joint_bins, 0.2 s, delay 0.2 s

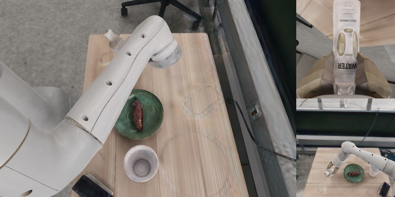R joints -20 59 78 75 -16 76 -98, 464 106 155, -36 60 -71, -63 -72 -29, 61. Camera 501 -382 712, 5 45 -89, 100 -9 1

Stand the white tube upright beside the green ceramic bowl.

122 141 125 117 144 130 142 33
